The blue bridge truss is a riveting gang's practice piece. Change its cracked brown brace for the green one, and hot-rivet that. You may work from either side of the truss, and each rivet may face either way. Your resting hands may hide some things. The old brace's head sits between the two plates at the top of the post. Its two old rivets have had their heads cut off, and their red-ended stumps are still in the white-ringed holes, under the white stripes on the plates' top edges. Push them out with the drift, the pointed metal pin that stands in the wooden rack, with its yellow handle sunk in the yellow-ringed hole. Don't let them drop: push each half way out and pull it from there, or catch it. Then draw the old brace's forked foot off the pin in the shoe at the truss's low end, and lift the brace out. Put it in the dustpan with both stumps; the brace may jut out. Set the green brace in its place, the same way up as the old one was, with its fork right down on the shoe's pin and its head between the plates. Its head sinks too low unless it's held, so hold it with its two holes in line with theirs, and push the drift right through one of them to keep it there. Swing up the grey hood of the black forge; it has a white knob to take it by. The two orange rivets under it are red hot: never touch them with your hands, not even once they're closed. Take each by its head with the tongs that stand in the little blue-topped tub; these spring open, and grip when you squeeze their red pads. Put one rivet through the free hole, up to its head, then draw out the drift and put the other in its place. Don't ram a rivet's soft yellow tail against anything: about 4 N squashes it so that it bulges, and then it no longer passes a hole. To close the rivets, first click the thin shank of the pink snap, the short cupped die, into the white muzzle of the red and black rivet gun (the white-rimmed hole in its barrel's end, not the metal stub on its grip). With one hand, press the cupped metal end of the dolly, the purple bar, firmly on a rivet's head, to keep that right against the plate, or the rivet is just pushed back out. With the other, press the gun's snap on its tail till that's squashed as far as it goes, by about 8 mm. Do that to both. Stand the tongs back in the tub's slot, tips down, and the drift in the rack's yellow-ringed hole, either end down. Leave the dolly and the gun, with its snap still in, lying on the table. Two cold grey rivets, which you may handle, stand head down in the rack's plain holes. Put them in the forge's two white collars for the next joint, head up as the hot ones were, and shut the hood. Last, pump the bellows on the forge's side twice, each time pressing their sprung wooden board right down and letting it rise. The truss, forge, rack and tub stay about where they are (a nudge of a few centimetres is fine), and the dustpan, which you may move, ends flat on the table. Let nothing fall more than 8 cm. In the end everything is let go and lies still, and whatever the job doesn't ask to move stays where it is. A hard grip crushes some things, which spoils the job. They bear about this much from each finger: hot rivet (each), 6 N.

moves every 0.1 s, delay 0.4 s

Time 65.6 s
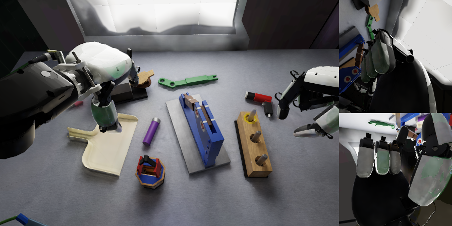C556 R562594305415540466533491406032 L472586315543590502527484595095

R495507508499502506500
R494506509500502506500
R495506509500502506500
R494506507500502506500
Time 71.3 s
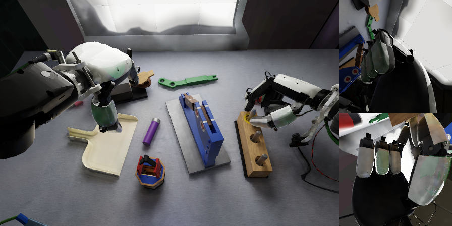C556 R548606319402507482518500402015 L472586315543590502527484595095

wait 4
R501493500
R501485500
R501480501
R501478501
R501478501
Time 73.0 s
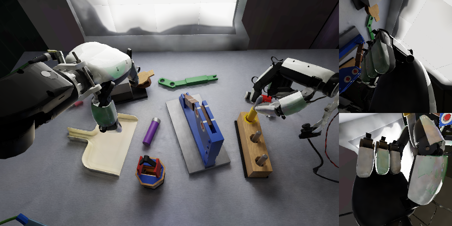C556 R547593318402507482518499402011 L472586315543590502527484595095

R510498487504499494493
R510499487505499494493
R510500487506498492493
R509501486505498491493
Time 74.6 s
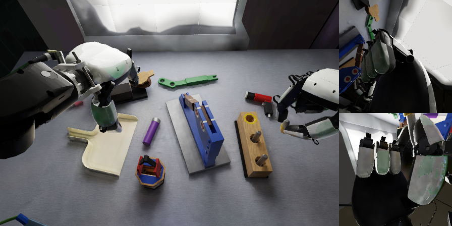C556 R559595304417552478533513406011 L472586315543590502527484595095

R507508492506496489493
R506507493505497490493
R505508492505497490493
R505509492506496489493
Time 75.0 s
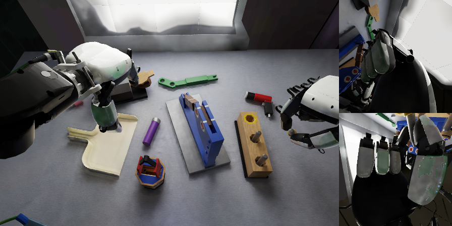C556 R562598301427564479539515409011 L472586315543590502527484595095

R504508492504496491493
R503509492504496491493
R505510493507495488493
R502508493504497492493
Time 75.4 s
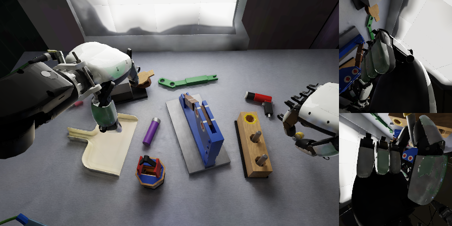C556 R566601298441579482548516414011 L472586315543590502527484595095

R501509491503497492493
R503509493506497489493
R502509493504498491493
R499509492503498493493
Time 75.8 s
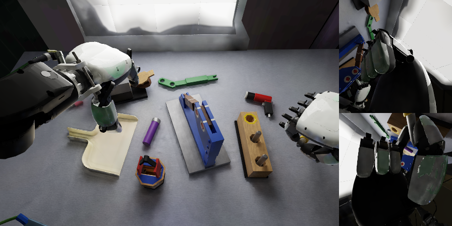C556 R569604296456589486555514418011 L472586315543590502527484595095

R501508493504497491493
R501508492504498491493
R499506493502499495493
R498506493502500496493
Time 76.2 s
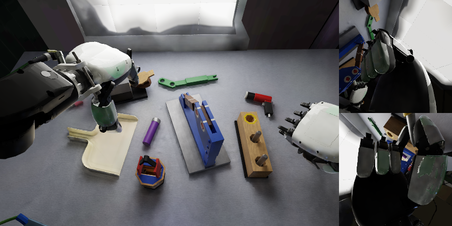C556 R570607295470595491560512421011 L472586315543590502527484595095

R501505495503500494493
R500506494502500495493
R499506494501499495493
R500505494502499495493
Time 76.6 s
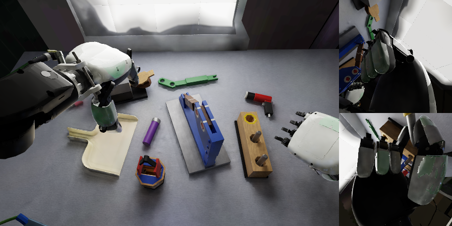C556 R572609293481598496564509423011 L472586315543590502527484595095

R499504495501500497493
R499504495500501497493
R500503495501501497493
R500503495501500497493
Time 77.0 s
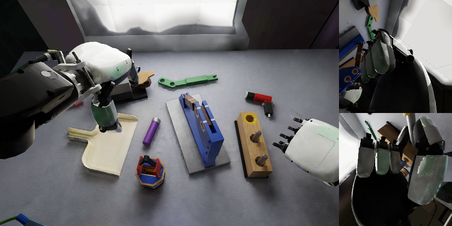C556 R573611292491600500565506424011 L472586315543590502527484595095

R500503495501500497493
R500503495501501496493
R500503494501501496493
R499504494500500497493
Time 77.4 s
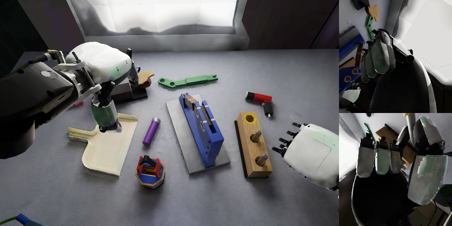C556 R574612291496600502565504424011 L472586315543590502527484595095

R499504494500500497493
R501503496501501497493
R499502497
R498501498
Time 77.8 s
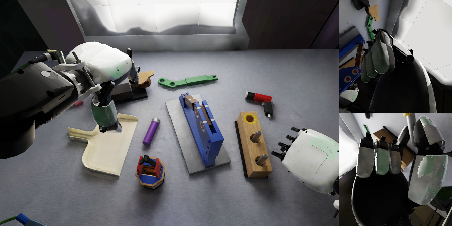C556 R575613289502600503564501424011 L472586315543590502527484595095

R498500499
hold
hold
R499503499
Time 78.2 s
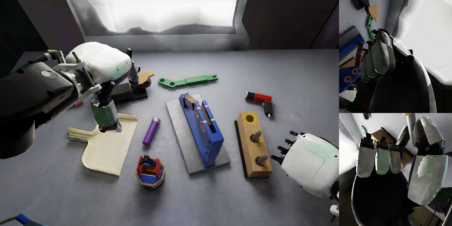C556 R575614288506600504564499423011 L472586315543590502527484595095

R499505500
R500507500
R501506501
R501506500
R501506501
R501506501500499500493
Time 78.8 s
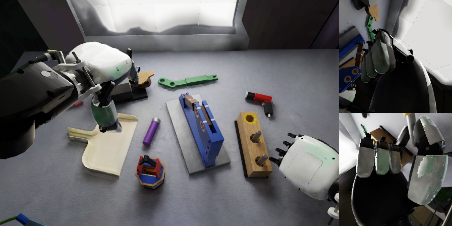C556 R574615287505600504564500423011 L472586315543590502527484595095

R501504501
R501504501
R500505500
R500506500
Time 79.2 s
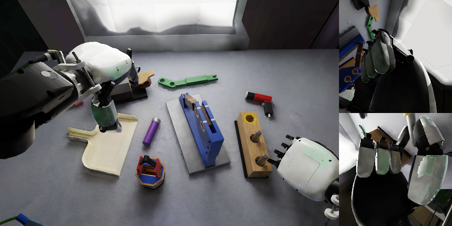C556 R574617287505600504564500423011 L472586315543590502527484595095

R500506500
R501506501
R501504501
R501502501
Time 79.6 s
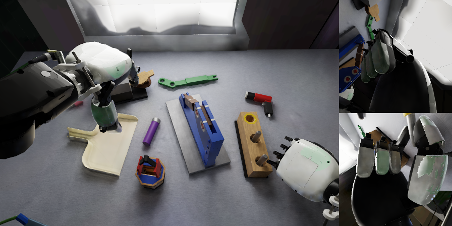C556 R574618287505600504564499424011 L472586315543590502527484595095

hold
hold
hold
hold
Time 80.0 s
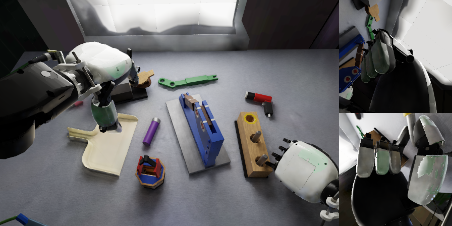C556 R574620287505600503564499424011 L472586315543590502527484595095

R500500500500499500532
R500500500500499500532
R501500500500500500524
R501500500500500500516
R500501499499500500510
R500501500499500500507
R500501499499500500506
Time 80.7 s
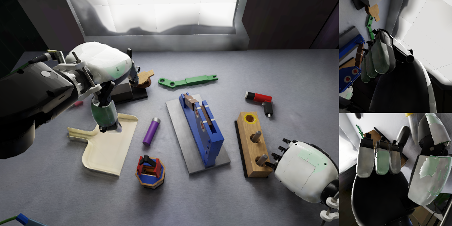C556 R574620287505600504565500424022 L472586315543590502527484595095

R500501499500500500506
R500501499500500500505
R501500499500500500505
R501500500500500500505
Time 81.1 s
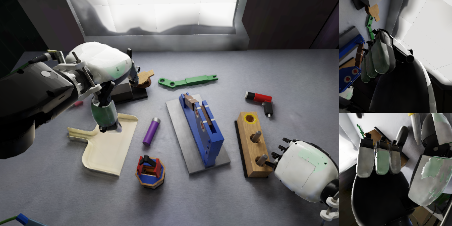C556 R574620288505600505565500424032 L472586315543590502527484595095

R501500500500500500505
R500501500500500500505
R500485500499500501505
R500469500499500502505
R501470501499500505500
R502480503499500507500
R503488502497499510500
R503491500494498513500
R505490502494498512500
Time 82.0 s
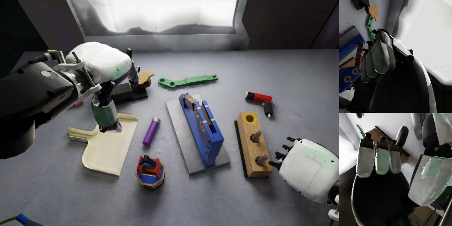C556 R574616286502600501565499424033 L472586315543590502527484595095

R508490504494498511500
R508492505493497511500
R509493506492497511500
R511493508492497510500
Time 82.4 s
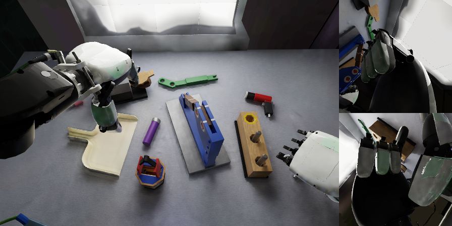C556 R573612285482598492564505424033 L472586315543590502527484595095

R512494510491497510500
R514495512490498510500
R516497513491498509500
R512498511496498504500
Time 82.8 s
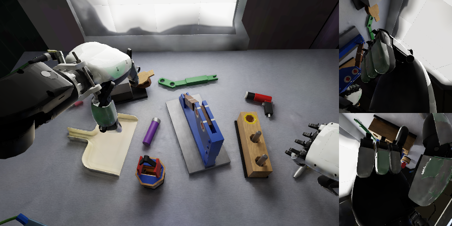C556 R574611284465591477564506424033 L472586315543590502527484595095

R508500509497498503500
R503500507495499505500
R505501509496499504500
R505500511497499504500
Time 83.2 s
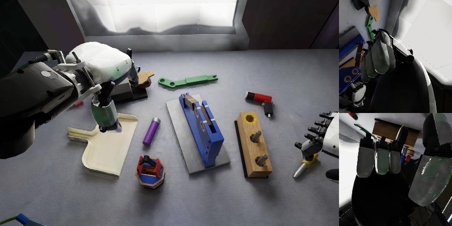C556 R579609287453581464564504423033 L472586315543590502527484595095

R503500509497498504500
R502501508498498503500
R501501507499499503500
R500501506499500503500
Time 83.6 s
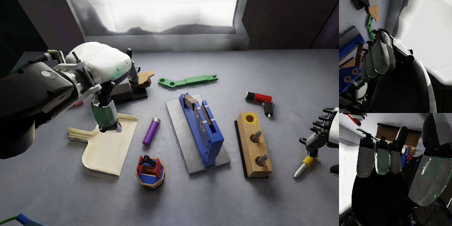C556 R582610289448575458564501423033 L472586315543590502527484595095

R500501505499499503500
R499500505499499502500
R499500506499499502500
R499500506499499503500
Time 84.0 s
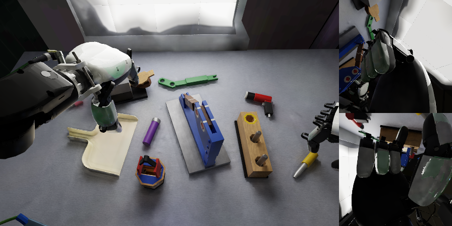C556 R584610292446571455564500423033 L472586315543590502527484595095

R500501506499499503500
R500501505499499502500
R499501504499499502500
R499501504499500502500
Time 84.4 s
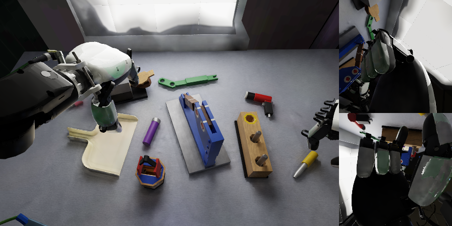C556 R584610294444568453564500423033 L472586315543590502527484595095

R499501505499500502500
R499501504498499503500
R498500503
R498500502
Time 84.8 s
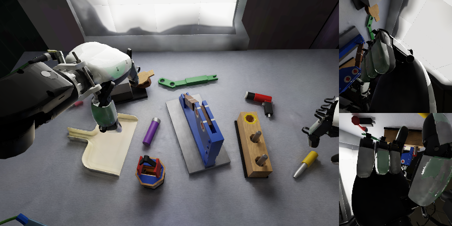C556 R585610295442566452563499423033 L472586315543590502527484595095

R497499500
R497499500
R497499499
R497500499
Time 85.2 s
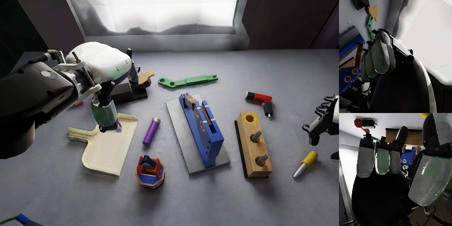C556 R586611297441564451563499422033 L472586315543590502527484595095

R497500500
R498500499
hold
hold
hold
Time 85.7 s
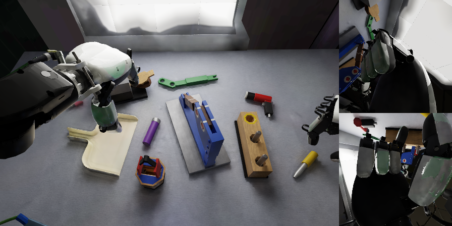C556 R586611297440563451563499423033 L472586315543590502527484595095

R499503500
R498506499
R496509498
R496509497
R496508498501500500500
R497507498
R498505498
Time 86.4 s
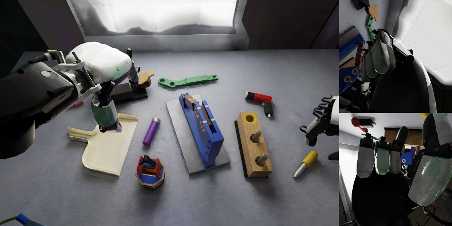C556 R585612296441563450564500423033 L472586315543590502527484595095

R498506497
R498506497
R498506497
R499506498
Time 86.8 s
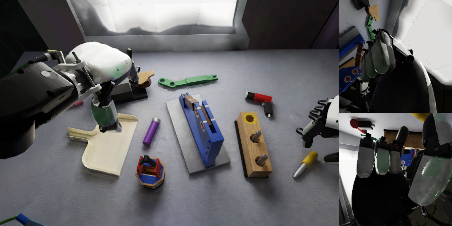C556 R584614296441564451564501423033 L472586315543590502527484595095

R499506498
R499505498
R499505498
R499506498
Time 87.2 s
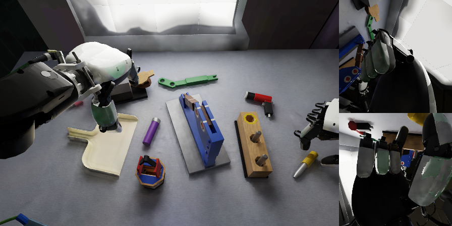C556 R583616296441564451564501423033 L472586315543590502527484595095

R499506498
R499506497
R500506498
R500504499
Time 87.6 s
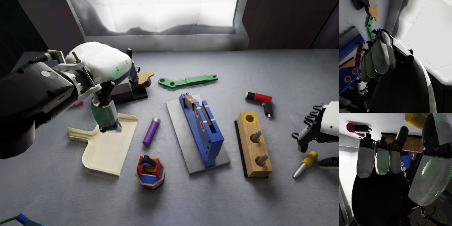C556 R582617295440564451564501423033 L472586315543590502527484595095

R500503500
R501501500
R501501500500500499496
hold
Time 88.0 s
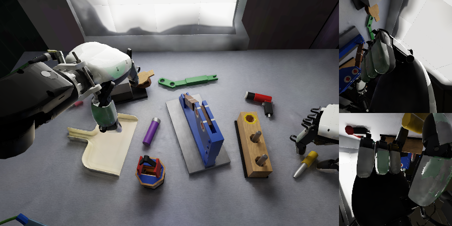C556 R581619294440563451564501423033 L472586315543590502527484595095

hold
hold
hold
R500501501499500500468
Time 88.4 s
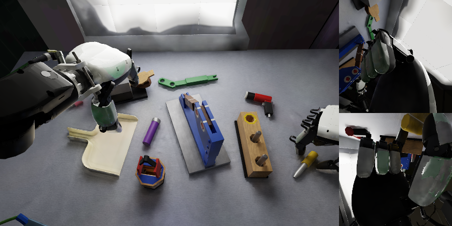C556 R582619294441564451564501423033 L472586315543590502527484595095

R500503501499501500468
R500502501500501500480
R499502500500500500488
R499502499500500500488
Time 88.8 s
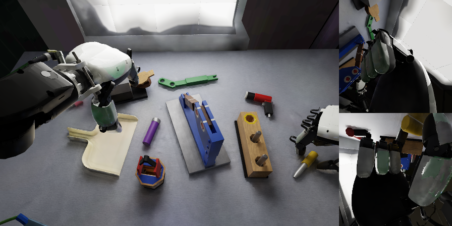C556 R582620294441564451564500423027 L472586315543590502527484595095

R500502499500500500488
R500502499
hold
hold
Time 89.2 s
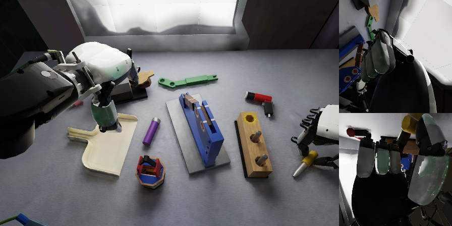C556 R582620295440564451564500423015 L472586315543590502527484595095

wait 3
R499495499 L503500499500499498460
R499489500 L507500497499498497460
R500484501 L508501496499497497460
R500479503501501500490 L511501495499497496460
R500477505 L511501495499498496471
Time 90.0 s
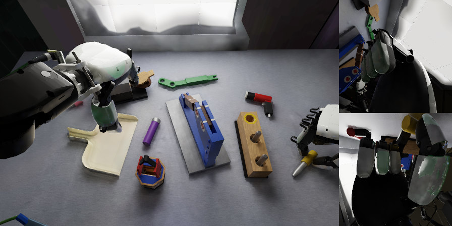C556 R582620295440564451563501423015 L472586315544590502526484595090

R500477504502501501490 L511501495499498496484
R500478504 L510501495499497496495
R500483503 L508502495499498497500
R498483504502503501490 L508502495499498497500
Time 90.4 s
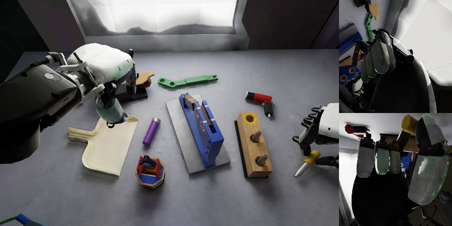C556 R581616294441564451563499423015 L474585314548588504522484596039

R495482503503504501490 L508502495498498497500
R492481503504504501490 L510501495498498496500
R492480503504504501490 L511500495499497495500
R492480503504504501490 L511501495499497496500
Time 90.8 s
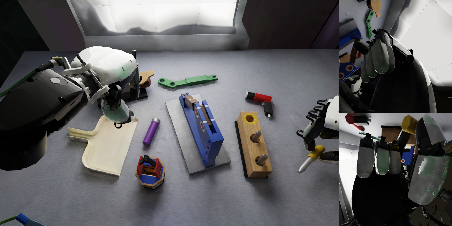C556 R581611295440564452563500422015 L477585313552586505518484597029

R493480503503504501490 L511501495499497496500
R493480504503504501490 L511501495499498496500
R491482504504504501490 L510502495499498496500
R489483503504504501490 L510502494498497496500
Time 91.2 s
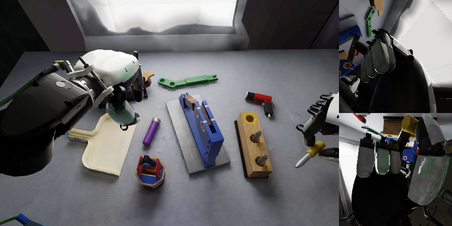C556 R578606295437565458558504419015 L480585311556582506512485598029

R487484501504504502490 L510502494498497497500
R487484501504504502490 L511501495499498496500
R487484501503504502490 L512500495499498496500
R487484502503503502490 L510501495499497496500
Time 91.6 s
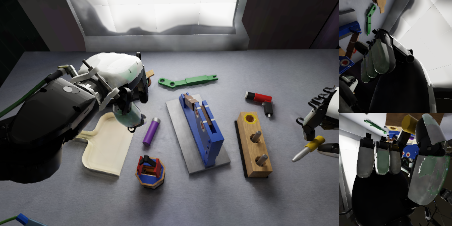C556 R575601296435566464554507416015 L483585310561579507507485599029

R487484502504503502490 L511501495499497496500
R492488502503503501490 L508501496
R491490502503503501490 L508501495498499498500
R489490503503503501490 L509501495498498496500
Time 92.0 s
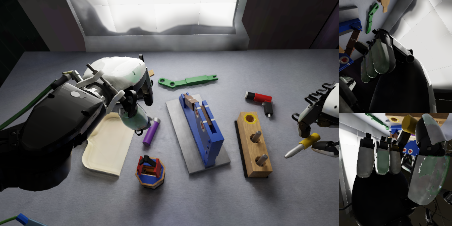C556 R571598296432567469550510414015 L486586309564576509503486599029

R485489503503503503490 L511500495499497495500
R484489503503503503490 L511501495499497496500
R484489503503504502490 L511501495499498496500
R484489503503504502490 L512501495499498496500
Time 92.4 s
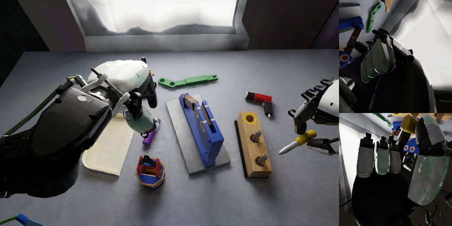C556 R567595296431568474546514412015 L489586307567574510498488599029

R483489503503503503490 L511501494498498497500
R490491502502502502490 L508501495498498498500
R490493504501502502490 L509500496499499497500
R489495506501503502490 L510499496500498496500
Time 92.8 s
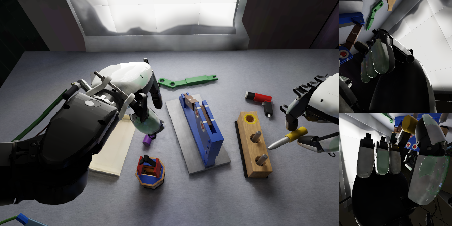C556 R561593297429568480542517411015 L492585306571570512493489599029

R485494508501504503490 L511500495499497496500
R483495506500503504490 L511501494498498496500
R482495506500503504490 L512501494498498496500
R483495506501503503490 L511500495499498497500
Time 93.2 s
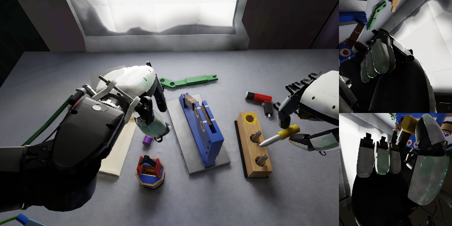C556 R557591298428567483539519410015 L495586305573567513490492599029

R483495506501502503490 L511500495499498496500
R486495504500502503490 L510500496499498497500
R489496505499502503490 L509500496499498498500
R491496507499502503490 L509500496499499497500
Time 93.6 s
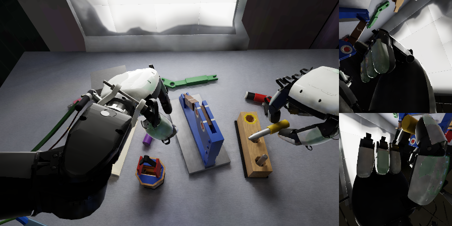C556 R552591301426566486535520408015 L498586303575564515485494599029

R492497508500502503490 L509499496499499497500
R493497508500502502490 L508500496499499498500
R494497508 L507500496499499498500
R494497507500502502490 L508499496499499497500
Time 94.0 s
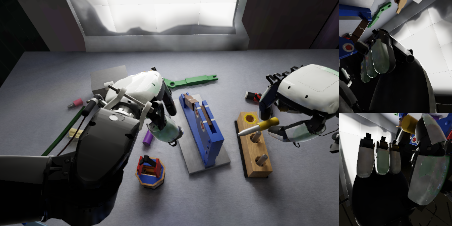C556 R547590302424563487532520407015 L500586302577561517482496598028

R495497507500502503490 L507499497
R496497506 L506499498500499498500
R498497506 L505499498
R498497506500502501490 L505500497
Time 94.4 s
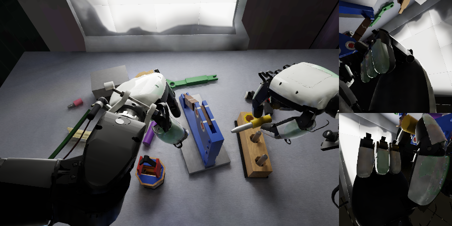C556 R544590304423562487530519407015 L502586301579559518480497598028

R498497506 L505500497499499499500
R497497506500502502490 L505500497
R497497506 L506499497499499498500
R497497506 L506499498
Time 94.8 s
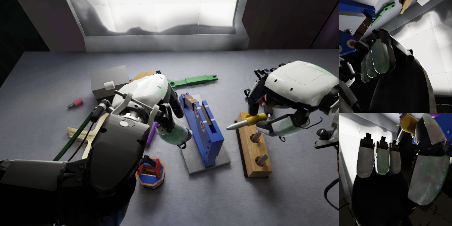C556 R543590305421560488529519406015 L504586301580558519478498598028

R497497506500502502490 L505500498500500498500
R497497506 L505499498500499498500
R498497506 L504500497
R499497506 L504500498
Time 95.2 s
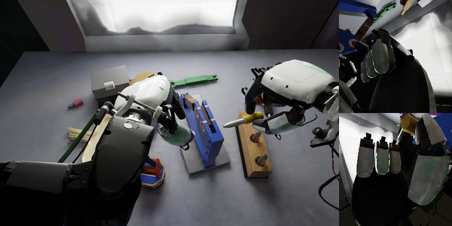C556 R541591307421560488528518406015 L505586300580557520476499597028

R500497505 L504501498
R501497504 L502500498
R502497503
R502497503
